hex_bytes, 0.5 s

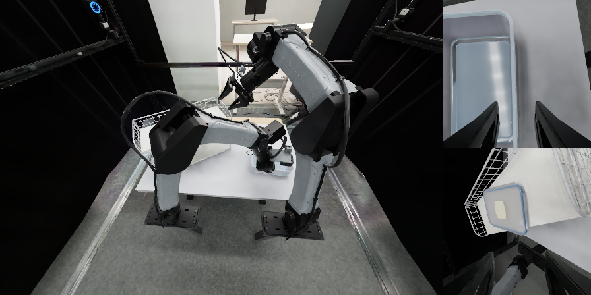R 9 256 434, -74 67 4, 67 74 -2, 53. L 200 495 286, 47 88 -3, -19 7 -98, 39. Camera 570, -2 77 63, 100 3 0

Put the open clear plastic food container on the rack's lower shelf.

85E9924948D7A129AF32681E7ED97E7FC7057F698E
